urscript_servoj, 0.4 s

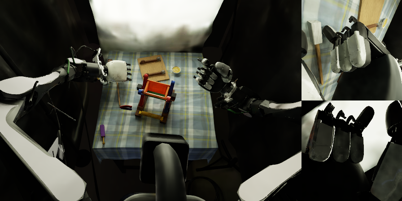R joints -55 -67 82 163 -78 -72, 413 -163 275, 28 11 95, -57 -78 25, 22, tips 45 96 66, 46 48 72, 24 75 6, 38 73 -9, 50 73 -26. L joints 40 -70 101 78 -53 34, 534 200 12, 0 1 -100, 20 -98 -1, 29, tips 38 -100 72, 39 -44 74, 23 -73 11, 38 -73 -4, 48 -73 -18. Camera -12 25 755, 50 1 -86, 3 -100 1
servoj([-0.9674, -1.1703, 1.4295, 2.8520, -1.3576, -1.2653]) # right
rq_move(198) # right
set_thumb([0.045, 0.096, 0.066]) # right
set_index([0.046, 0.048, 0.072]) # right
set_middle([0.024, 0.075, 0.006]) # right
set_ring([0.038, 0.073, -0.009]) # right
set_little([0.050, 0.073, -0.026]) # right
servoj([0.7038, -1.2268, 1.7581, 1.3578, -0.9171, 0.5898]) # left
rq_move(178) # left
set_thumb([0.038, -0.100, 0.072]) # left
set_index([0.039, -0.044, 0.074]) # left
set_middle([0.023, -0.073, 0.011]) # left
set_ring([0.038, -0.073, -0.004]) # left
set_little([0.048, -0.073, -0.018]) # left

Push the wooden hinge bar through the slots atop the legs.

rq_move(203) # right
set_thumb([0.045, 0.096, 0.067]) # right
set_index([0.046, 0.047, 0.072]) # right
servoj([0.7127, -1.2407, 1.7754, 1.3435, -0.9281, 0.5937]) # left
rq_move(255) # left
set_thumb([0.039, -0.092, 0.070]) # left
set_index([0.039, -0.051, 0.072]) # left
